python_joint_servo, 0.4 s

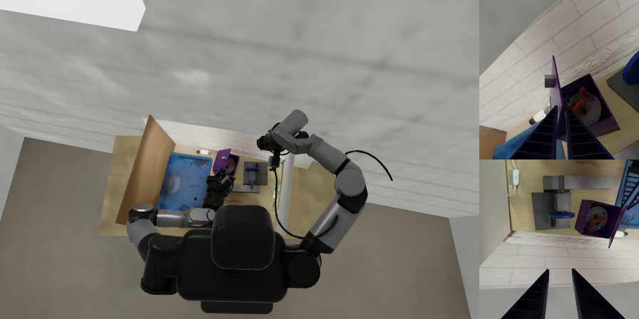R joints 72 -159 -91 -85 67 -72 -42, 447 -125 295, 0 17 -99, 1 99 17, 32. L joints -35 42 -80 -126 -37 82 33, 386 67 161, 91 -18 -37, -36 -78 -50, 13. Camera 66 -12 1362, 30 0 -95, 2 -100 1
right.servo_j([1.258, -2.781, -1.595, -1.492, 1.176, -1.262, -0.727])
right.gripper.move(0.032)
left.servo_j([-0.617, 0.729, -1.388, -2.192, -0.649, 1.427, 0.583])
left.gripper.move(0.013)

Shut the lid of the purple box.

left.servo_j([-0.668, 0.724, -1.526, -2.061, -0.769, 1.323, 0.680])
left.gripper.move(0.012)
